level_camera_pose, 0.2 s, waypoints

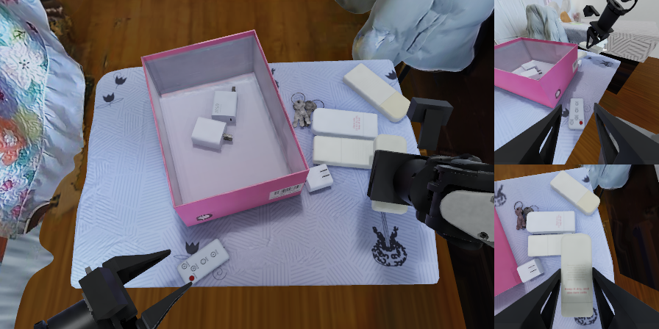R 217 477 193, 9 86 51, 99 0 -16, 49. L -105 460 44, 75 35 55, 59 0 -80, 50. Base. Camera 551, -1 92 40, 100 1 0
R554619298509586551599500484049 L474615261575535555559500420050 B500500500

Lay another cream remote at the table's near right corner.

R560623288508587549599500483006 L474615261575536556560500420052
